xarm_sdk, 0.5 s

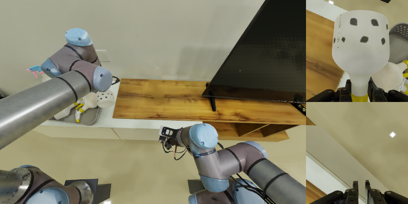R 248 -112 522, 24 20 -95, -66 75 -1, 14. L 527 257 624, 9 5 -99, -31 95 3, 30. Camera 75 1 1177, 53 -4 -85, -4 -100 2
right.set_servo_cartesian([248.0, -112.2, 521.9, -179.5, 17.9, -138.7])
right.set_gripper_position(140)
left.set_servo_cartesian([526.7, 257.1, 623.9, 178.6, 5.7, -162.1])
left.set_gripper_position(295)

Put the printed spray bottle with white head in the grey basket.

right.set_gripper_position(136)
left.set_servo_cartesian([461.2, 423.7, 616.7, 179.7, 10.8, -119.0])
left.set_gripper_position(95)
